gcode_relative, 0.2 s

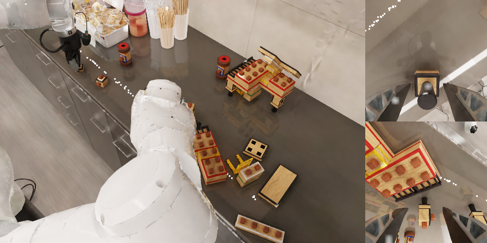R 477 -61 132, 42 26 -87, -53 85 0, 44. L 442 518 19, 0 0 -100, -58 -82 0, 43. Camera 133 -458 807, 42 46 -78, 74 -67 0

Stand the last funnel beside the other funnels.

T1 G91 G1 X0.0 Y0.0 Z0.0 A0.0 B0.0 C0.0 S44.3
T2 G91 G1 X0.3 Y0.7 Z-2.5 A0.1 B0.0 C0.1 S0.0
